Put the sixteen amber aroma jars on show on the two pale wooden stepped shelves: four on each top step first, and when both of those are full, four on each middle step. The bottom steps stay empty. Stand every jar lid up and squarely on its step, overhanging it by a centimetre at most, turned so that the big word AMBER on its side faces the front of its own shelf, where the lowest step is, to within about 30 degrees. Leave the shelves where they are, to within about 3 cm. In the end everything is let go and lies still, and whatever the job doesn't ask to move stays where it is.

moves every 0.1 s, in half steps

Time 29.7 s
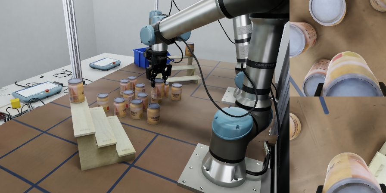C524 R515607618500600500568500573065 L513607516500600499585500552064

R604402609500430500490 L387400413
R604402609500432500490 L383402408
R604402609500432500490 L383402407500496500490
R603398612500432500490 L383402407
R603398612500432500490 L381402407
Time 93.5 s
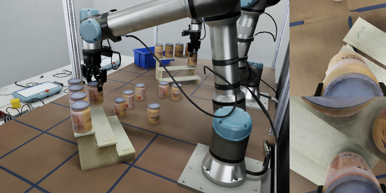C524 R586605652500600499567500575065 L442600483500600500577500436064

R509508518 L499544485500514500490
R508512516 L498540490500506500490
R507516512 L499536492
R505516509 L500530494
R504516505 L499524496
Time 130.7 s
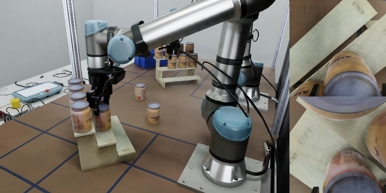C524 R548606645500600500560500580075 L456606444500600500465500406074

R491406488 L510408511500500500504
R484386478 L520386520
R475390467500500500509 L531390531500500500509
R469398456500500500509 L538400539500500500509
R470422460500496500513 L535424536500504500510
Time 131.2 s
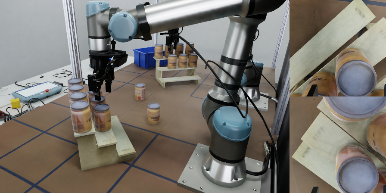C524 R546591642500600500560500580079 L459591447500600500465500406080

R474442465500490500513 L531444531500508500509
R483464476500492500505 L521464522500508500505
R490478484500492500500 L514480514500508500500
R495488491 L507490508
R498494494 L504494505
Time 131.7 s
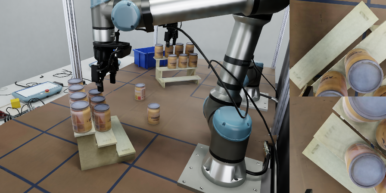C524 R543586639500600500557500582088 L461585450500600500462500408087

R499496496 L503498503
hold
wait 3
L508508516
L523534556500504500500
L549568610500506500500
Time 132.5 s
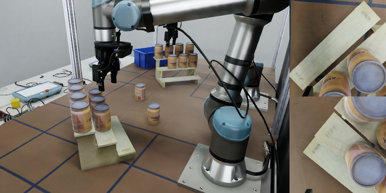C524 R543586639500600500556500583088 L463586453500600500460500408087

L585608669500510500500
L632642714500514500500
L616620677500512500500
L653632685498514501500
L682636676498516501500
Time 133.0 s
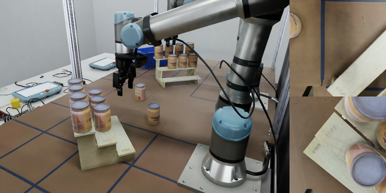C524 R543585638500600500556500583088 L479604479500600501455500411087

L649608635498512501500
L668610626500512500500
L662600605500512500500
L641584583500510500500
L603560556500506500500
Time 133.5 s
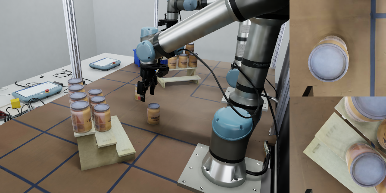C524 R543585638500600500556500583088 L503619498500600500449500414087

L565538532
L535520515
L517510506
L507506502
L502504499
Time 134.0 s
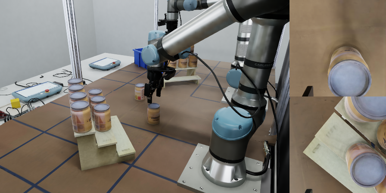C524 R543585639500600500556500583088 L509622501500600501448500415087

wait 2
R481510490500498500500
R434532458500490500500
R365568405500480500500
R297608336500468500500
R322596350500472500500
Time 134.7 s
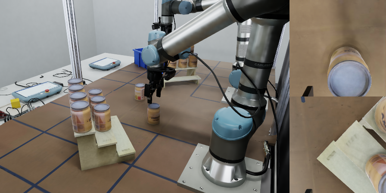C524 R530592630500600500550500586088 L509623501500600500448500415087

R293624290500466500500
R350596334500474500500
R333620278500470500500
R378594325500476500500
R371614277500472500500
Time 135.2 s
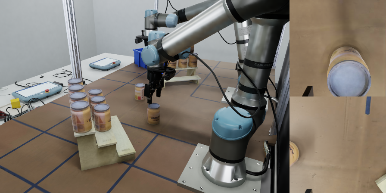C524 R505608601500600500537500593087 L509623501500600500448500414087

R407588327500478500500
R412596306500478500500
R432584331500480500500
R451564373500486500500
R469542415500490500500
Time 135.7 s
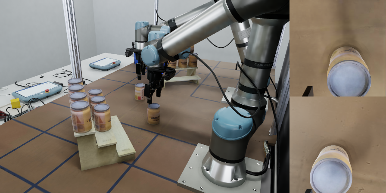C524 R493621576500600500527500596087 L509623501500600500448500414087

R483524453
R491512476
R495506487
R497504492
R499504496
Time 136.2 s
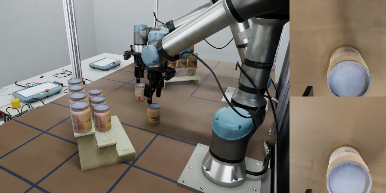C524 R491623571500600500525500597088 L509623501500600500448500414087

hold
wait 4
R501508502 L500508500
R501516502 L500518500
R501526502 L500526500
R503532501 L500534500
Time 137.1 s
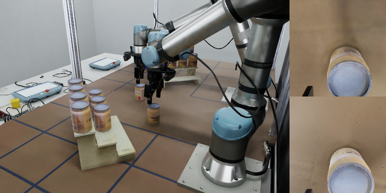C524 R491625571500600500525500597087 L509624501500600500448500414087

R503536501 L500538500
R503538501 L500540500
R503538501499500498495 L500540500499502498495
R503538501499500498495 L500540500499502498495
R503538501499500498494 L500540500499500498494
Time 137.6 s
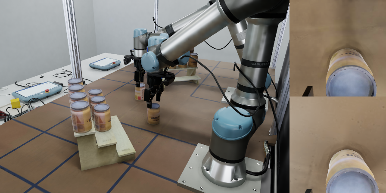C524 R491630571500600500525500597085 L509629501500600500448500415085

R503538501 L500540500
R503536501 L500538500
R502534499 L499536498
R502530499 L501530497
R502526499 L501526497
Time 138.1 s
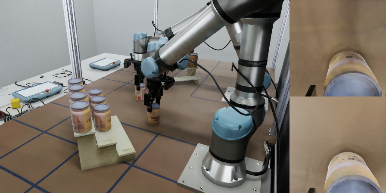C524 R491635571500600500525500597082 L509635501500600500448500415081

R502516499 L501516497
R502508499 L500510500
R502500499500500500460 L500502500500500500460
R500496500500500500460 L500496500500500500460
R500492500500500500460 L500494500500500500460
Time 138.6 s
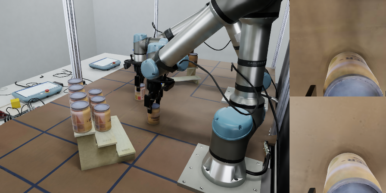C524 R491636571500600500525500597073 L509636501500600500448500415074

R500490500 L500490500
R502486499500500500460 L500488500500500500460
R500482500500500500460 L500486500500500500460
R500474500500500500460 L500478500500500500460
R500466500 L500472500500500500460
